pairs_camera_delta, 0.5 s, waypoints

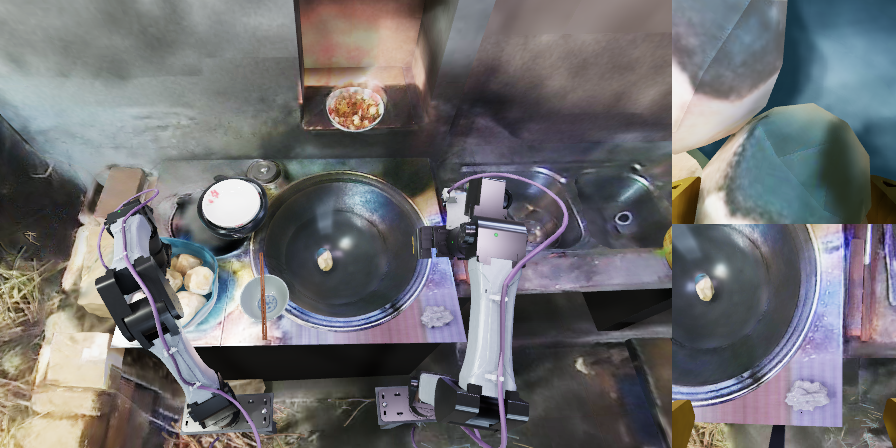R 231 41 782, -4 8 100, 100 -3 4, 93. L -459 148 977, -12 68 72, -25 -73 64, 76. Camera 1157, 1 -52 -85

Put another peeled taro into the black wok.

R: position x=+0 y=+0 z=+0 rotation rx=-0.1 ry=-0.5 rz=-0.1 grip=+1 | L: position x=+24 y=-61 z=-75 rotation rx=+17.6 ry=+3.9 rz=+7.9 grip=-41
